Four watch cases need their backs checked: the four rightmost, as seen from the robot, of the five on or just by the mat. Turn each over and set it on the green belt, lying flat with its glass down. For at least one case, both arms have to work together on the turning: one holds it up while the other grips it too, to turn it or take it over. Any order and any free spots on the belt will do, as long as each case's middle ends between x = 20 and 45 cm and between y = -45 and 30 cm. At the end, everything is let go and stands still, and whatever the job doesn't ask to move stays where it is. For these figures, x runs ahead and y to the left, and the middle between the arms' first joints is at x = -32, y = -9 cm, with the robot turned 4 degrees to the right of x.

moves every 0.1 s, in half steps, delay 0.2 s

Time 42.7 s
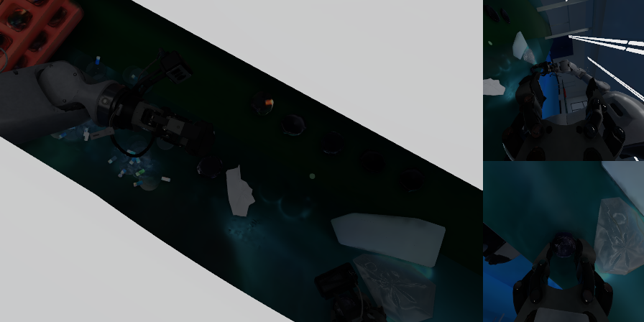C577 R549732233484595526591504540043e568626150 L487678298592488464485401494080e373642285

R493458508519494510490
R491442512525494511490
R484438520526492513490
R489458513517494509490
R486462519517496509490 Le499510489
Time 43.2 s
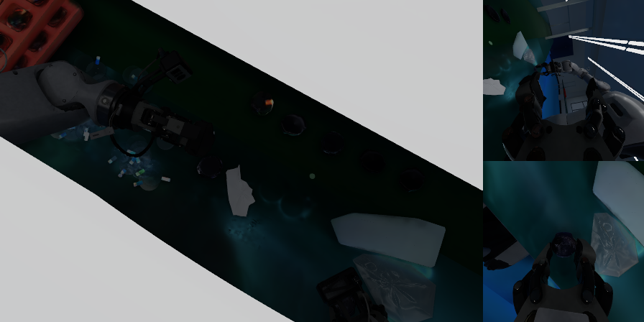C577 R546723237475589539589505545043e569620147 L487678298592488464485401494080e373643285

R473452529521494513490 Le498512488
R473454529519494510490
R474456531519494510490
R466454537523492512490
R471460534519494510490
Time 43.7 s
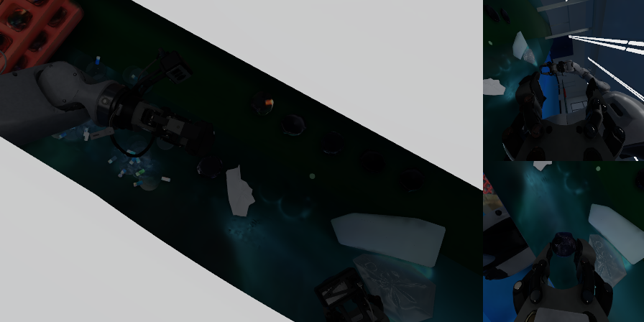C577 R540712243464577552586505551043e569616146 L487678298592488463485401494080e373644284

R468460536520494512490
R461456545526492513490
R467462539522494511490
R467464539520494512490
R462460546523492512490 Le499510489
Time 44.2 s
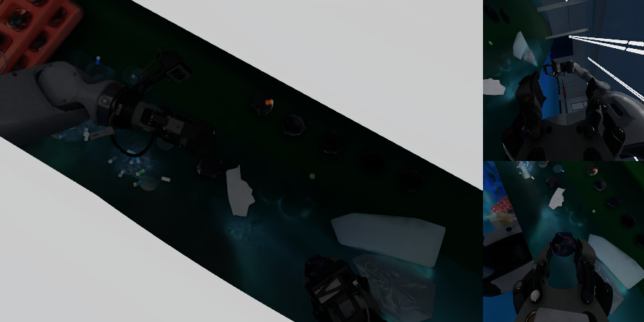C577 R531702253453561563582504557043e569618146 L487678298592488464485401494080e373644283

R466464542520494512490 Le500510488
R464464543520494512490
R460462547523492512490
R463466544523494512490
R463468544523494512490e484550516
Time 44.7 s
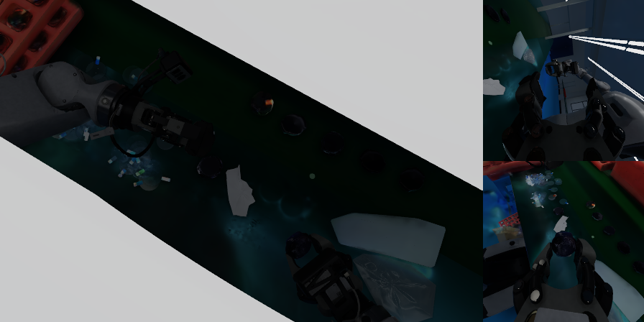C577 R521693263443543570578501563043e568625150 L487678298592488464485401494080e373645282

R459466546523494512490e479558521
R462468542521496513490
R460470543521494513490
R458468548523492512490
R461470545520494512490
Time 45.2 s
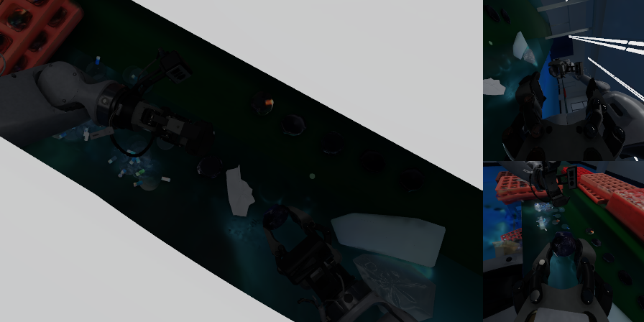C577 R511685274435522573574496567043e564637155 L487678298592488464485401494080e373646282

R463472544521494513490 Le500508491
R462474542524492514490 Le500508491
R464478538520494512490
R472482532518496511490
R478484526518494511490
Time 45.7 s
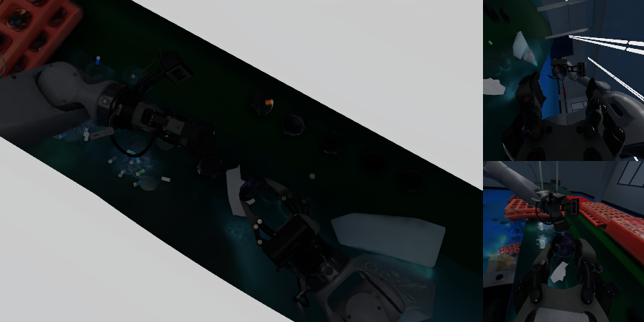C577 R501678284429501571570490570043e558649165 L487678298592488463485401494080e373646281

R482490521515494510490
R486492519513496507490
R489494513509498504490
R491494512507498505490
R492494511510498506490
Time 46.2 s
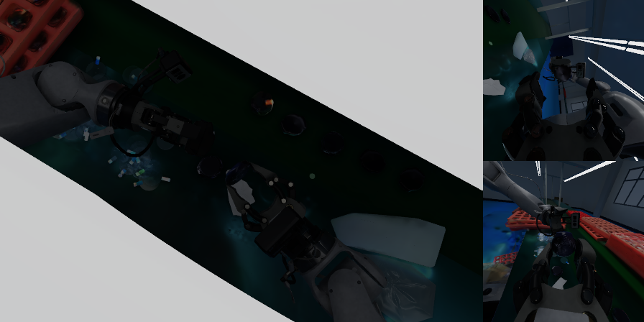C577 R496675289427486567568486572043e554655173 L487678298592488464485401494080e373646281

R491496512510498506490
R491496512507498505490
R492496511509498504490
R497496506506498503490 Le500508491
R498498505 Le500508491
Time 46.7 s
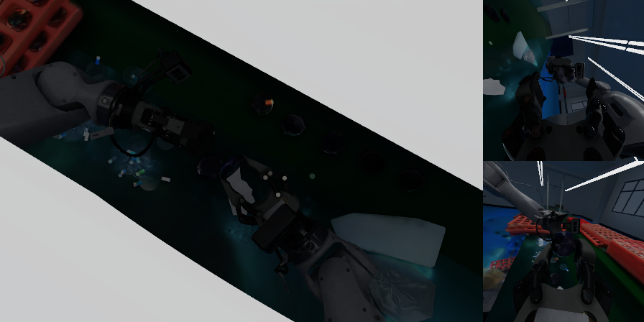C577 R494674292426477564567484572043e551657177 L487678298592488464485401494080e373647281

R499496503
hold
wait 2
L520500482
L540500461
L544496452
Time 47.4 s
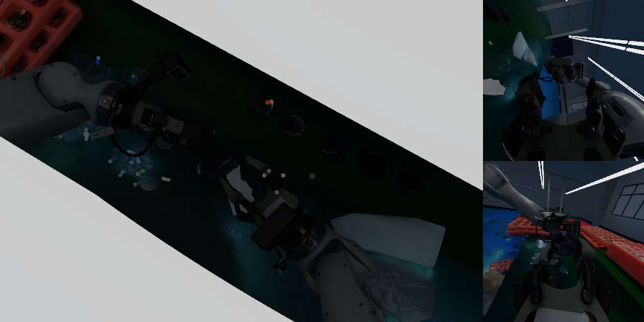C577 R494674292426476563567483572043e550658179 L488678298592488464485401494080e374648280

L537498456
L526500469
L518500479
L509500488498500501460
L506500490498500501460
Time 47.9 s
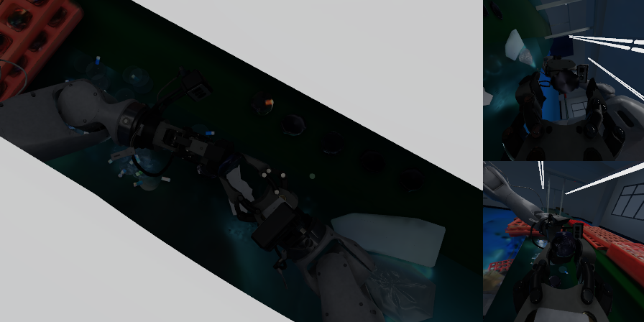C577 R494674292426476563567483572043e550658179 L497677289592488464485401494080e376650278

L503502494500500500462
L500502496500500500479
R502500499500500500536 L500502496500500500479
R503500498500500500536 L500502496500502500479
R521498479500500500526 L492506511507500508490
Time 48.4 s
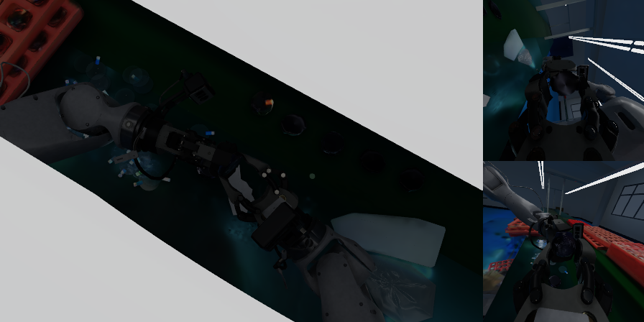C577 R494674292426476563567483572048e550658178 L498677288593488464485401494052e376650278

R539496460500500500508 L483510528514496517490
R551498448 L475514541519496522490
R551498444 L477516545519496522490
R545498450 L482514542516496521490e484484509
R545496450 L483516544516496521490e489486509
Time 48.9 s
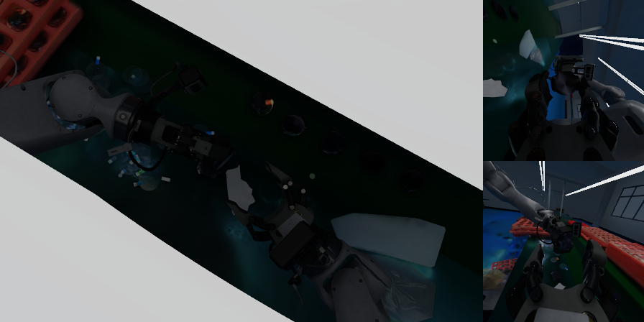C577 R500672285426474562567483572078e554654172 L495681293594503465497401485052e373647280

R547492444 L482520549518496520490
R546494447 L482522549517496518490
R544498448 L483528555519494522490
R545496450 L480538562523494529490
R532500466 L486524545515496519490
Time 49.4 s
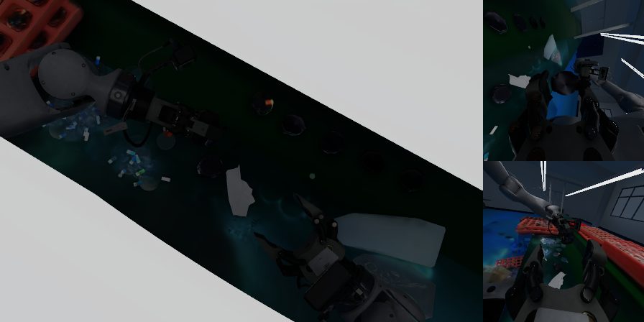C577 R511669272426474562567483572078e560646162 L491687304592525470516406471052e371643283

R523502476 L486524545514496517490
R522498474 L482540554519496526490
R519502480 L487524542515496519490
R509504491 L488524541515496519490
R503504496 L485540552521496525490
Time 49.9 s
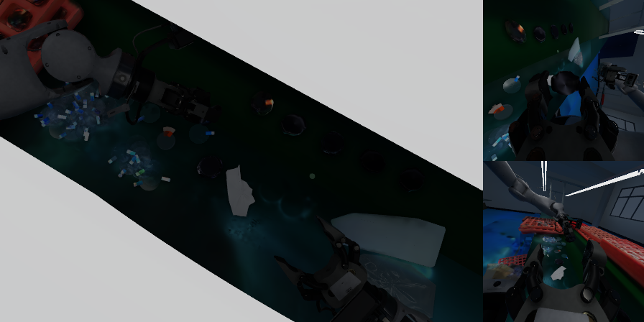C577 R518668264426475563567483572078e562641157 L487696317586547479536416458052e372639287

L490524540514498517490
L494526535513498516490
L490542547518496524490
L493528533512496518490
L497528531514498517490
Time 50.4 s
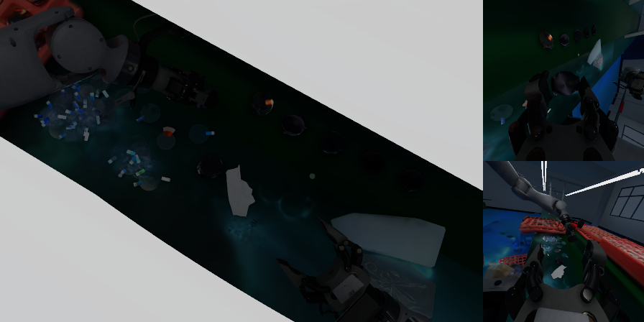C577 R519668263426475563567483572078e563640156 L483705328575565490552432448052e375638290

L491544546521496525490e531508506
L497530531514498517490e524510502
L499530528511498516490
L492546543518494524490
L497532527514496517490
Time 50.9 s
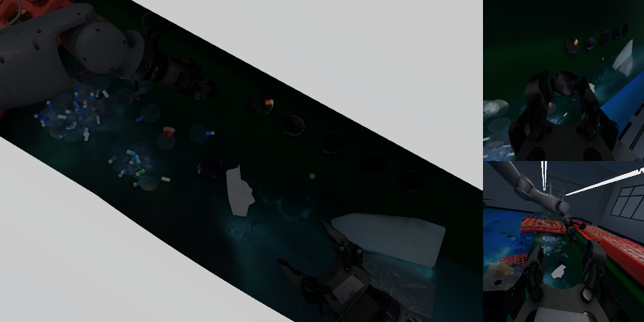C577 R519668263426475563567483572078e563640156 L481714337562578502564450441052e382638292

L498532522514498517490
L495542528517496523490
L498534517511498516490
L500528512514498517490
L496530514516496521490
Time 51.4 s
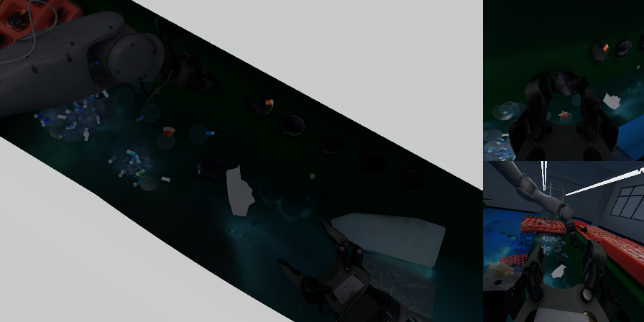C577 R519668263426475563567483572078e563640156 L478723345547587516573472438052e389639294

L502526503512498518490
L500520504511498516490
L500518504511498516490
L501516502510498513490
L502508499506500506490
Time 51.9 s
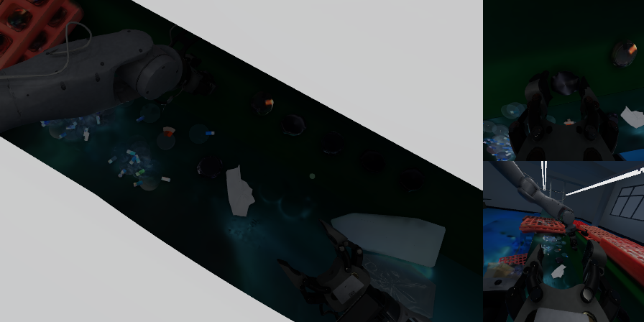C577 R519668263426475563567483572078e563640156 L477730348531591529578493438052e396640294

L500508500
L498512501
L497514499
L497512499
L500508500
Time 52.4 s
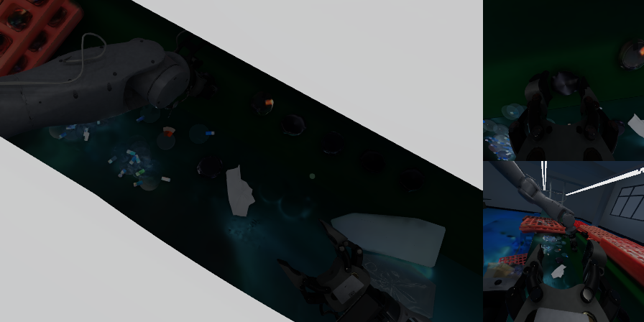C577 R519668263426475563567483572078e563640156 L477732348527591532579498438052e399641294

L500504500
hold
hold
hold
L499502498500500500520
L499502498500500500520
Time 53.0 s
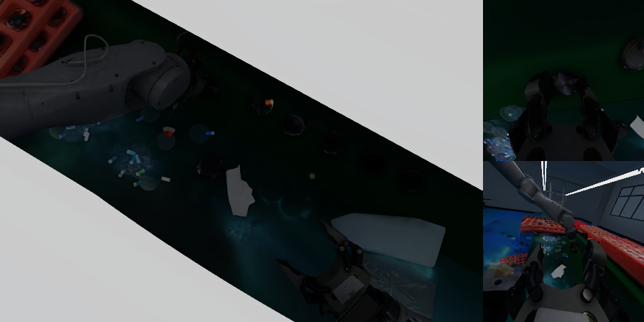C577 R519668263426475563567483572078e563640156 L477733348527591532579498438052e399641293

L500500500500500500516
hold
hold
hold
hold
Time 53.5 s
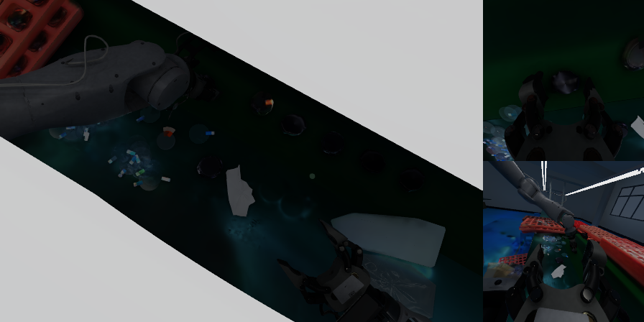C577 R519668263426475563567483572078e563640156 L477734348527591532579498438070e399641294

L499472498
L498444497
L490414494
L486398487
L487406480
L487418480
L485440481
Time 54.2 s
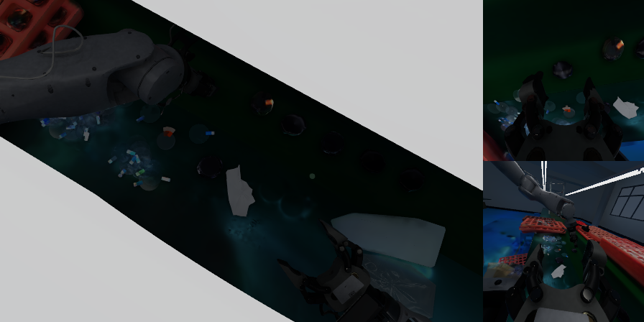C577 R519668263426475563567483572078e563640156 L476716344527591532579498438070e391636296

L486454487e476492498
L490476494e486502496
L494494501
L493500504
L493500504
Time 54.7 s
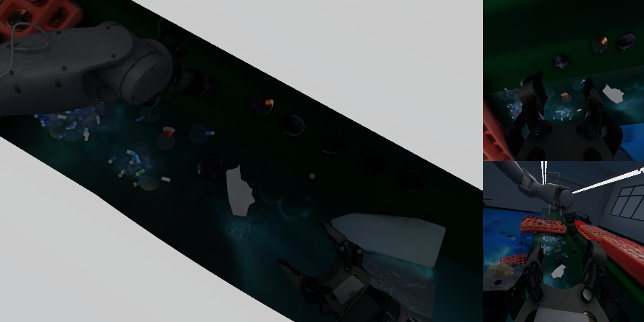C577 R519668263426475563567483572078e563640156 L474705340528591532578498438070e385633297

L493498504
L493498504
L496500505
hold
hold
hold
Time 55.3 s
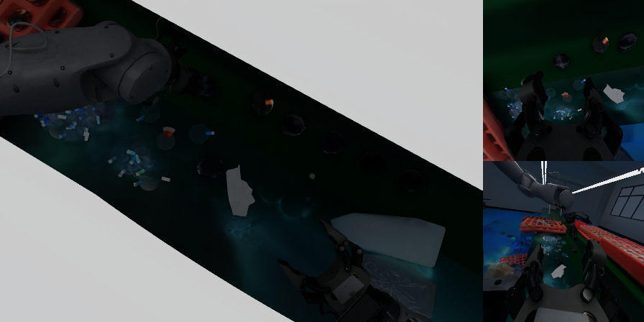C577 R519668263426475563567483572078e563640156 L474705340527591532579498438070e385633297

hold
hold
hold
hold
hold
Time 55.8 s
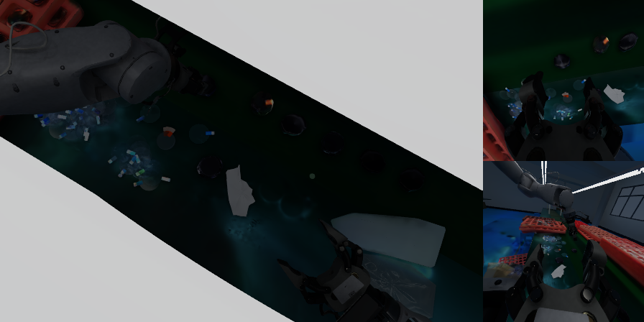C577 R519668263426475563567483572078e563640156 L473705340527591532579498438070e385633297

hold
hold
hold
hold
hold
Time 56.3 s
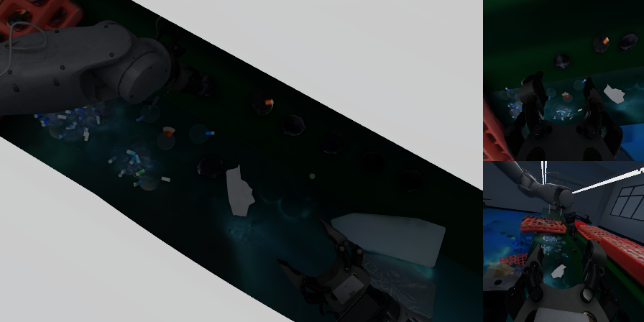C577 R519668263426475563567483572078e563640156 L473705340527591532579498438070e385633297

done
